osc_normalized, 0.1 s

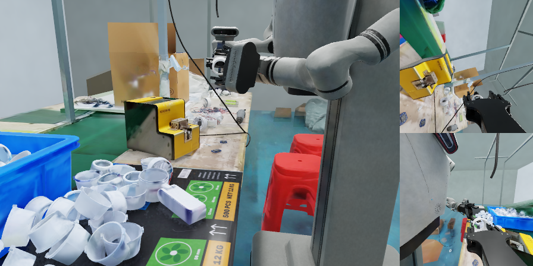R 218 -18 244, -13 98 -12, 99 14 5, 44. L 210 77 249, 69 -72 3, -18 -14 97, 63. Camera 105 845 274, 19 -95 -26, -98 -20 0

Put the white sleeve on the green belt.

[0.005, 0.028, 0.027, 0.039, 0.021, -0.014, -0.06, -0.031, -0.021, 0.016, -0.038, -0.004, -0.003, -1.00]
